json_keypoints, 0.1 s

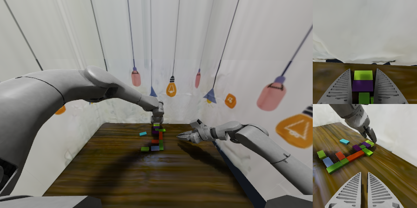R 363 -149 69, 51 57 -64, 75 -66 0, 15. L 550 19 41, 57 2 -82, 4 -100 0, 66. Base. Camera -122 25 585, 89 0 -45, 0 -100 1
{"right": {"points": [301.8, -217.8, 146.3, 350.0, -137.6, 69.1, 376.1, -160.8, 69.3]}, "left": {"points": [481.3, 16.3, 139.7, 551.4, -24.6, 41.3, 548.3, 61.8, 41.1]}, "base": [0.0, 0.0, 0.000]}

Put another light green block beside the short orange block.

{"right": {"points": [301.9, -217.9, 146.1, 349.6, -137.4, 68.9, 376.8, -161.5, 69.0]}, "left": {"points": [480.7, 15.2, 136.4, 550.5, -26.7, 37.8, 547.4, 61.2, 37.5]}, "base": [-0.1, 0.3, 0.000]}
